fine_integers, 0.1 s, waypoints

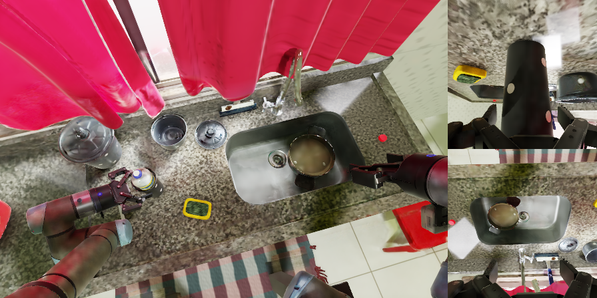R 373 -368 408, 48 -1 -88, 1 100 0, 88. L 552 186 105, 23 -88 -41, 97 26 -1, 87. Camera 289 -16 919, 36 -9 -93, -25 -97 0
37328,-36813,40782,111,26454,-72,8760,55164,18647,10479,12724,16608,-8334,8722

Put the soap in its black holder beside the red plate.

37329,-36811,40784,111,26453,-72,8760,55366,18228,10267,12793,16639,-8314,4760
